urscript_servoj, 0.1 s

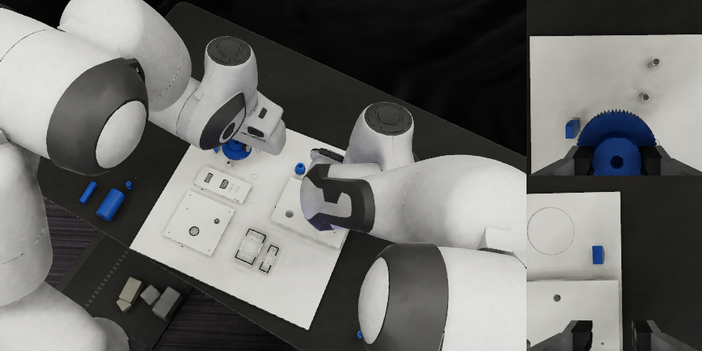R joints 7 27 17 -127 -14 151 74, 490 -20 86, -3 1 -100, 9 -100 -1, 28. L joints 0 20 0 -140 0 159 38, 484 245 81, 0 0 -100, 11 -99 0, 32. Camera 37 -89 1035, 38 23 -89, 52 -86 0
servoj([0.1188, 0.4632, 0.2952, -2.2242, -0.2437, 2.6354, 1.2923]) # right
rq_move(162) # right
servoj([-0.0023, 0.3500, -0.0038, -2.4370, 0.0020, 2.7818, 0.6582]) # left
rq_move(150) # left

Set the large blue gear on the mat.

servoj([0.1700, 0.5509, 0.2597, -2.0939, -0.2799, 2.6169, 1.3316]) # right
rq_move(163) # right
servoj([0.1123, 0.2954, 0.0080, -2.5325, -0.0181, 2.8262, 0.8064]) # left
rq_move(255) # left
